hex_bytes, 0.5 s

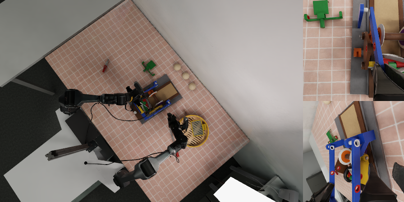R 122 1294 85, -28 65 70, 10 75 -66, 33. L -78 1252 223, 41 87 27, 56 -1 -83, 8. Camera 1400, 0 99 14, 100 0 0

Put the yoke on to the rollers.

7FD8007FF7FA8107FDAA68027FA8008028077FFFFF
